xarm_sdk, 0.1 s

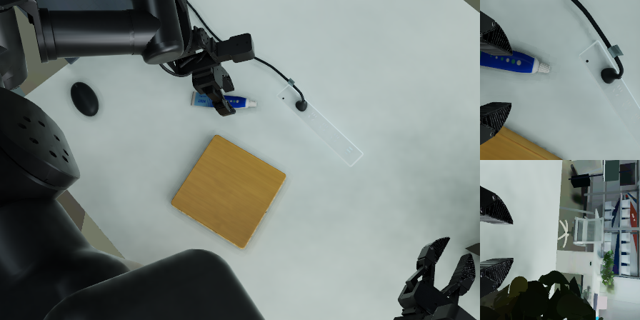R 477 -221 201, 95 16 -26, 17 -99 2, 43. L 374 362 78, 22 -30 -93, -59 -80 12, 59. Camera 142 43 957, 16 20 -97, 77 -64 0
right.set_servo_cartesian([476.8, -221.2, 201.4, 175.7, -74.7, 13.9])
right.set_gripper_position(347)
left.set_servo_cartesian([373.7, 362.0, 78.3, 172.6, -20.5, -33.6])
left.set_gripper_position(480)

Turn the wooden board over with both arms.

right.set_servo_cartesian([476.8, -221.0, 201.4, 175.5, -74.8, 14.2])
right.set_gripper_position(331)
left.set_servo_cartesian([353.9, 357.4, 87.7, 167.3, -19.9, -23.8])
left.set_gripper_position(343)
